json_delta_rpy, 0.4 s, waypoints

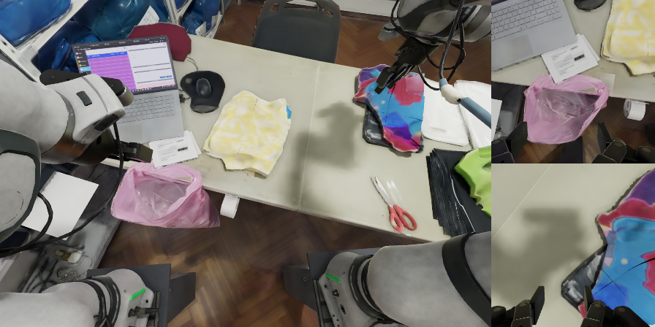R 555 -513 189, -3 2 -100, 41 -91 -3, 49. L 294 224 292, 28 -1 -96, -19 -98 -5, 80. Camera 71 -3 717, 41 -6 -91, -7 -100 3

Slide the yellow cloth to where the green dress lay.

{"right": {"position": {"x": -20.0, "y": 166.6, "z": -19.7}, "rotation": {"roll": -1.0, "pitch": -2.0, "yaw": 1.2}, "grip": 0.56}, "left": {"position": {"x": -46.3, "y": -130.2, "z": -115.9}, "rotation": {"roll": 0.4, "pitch": 11.6, "yaw": -7.0}}}
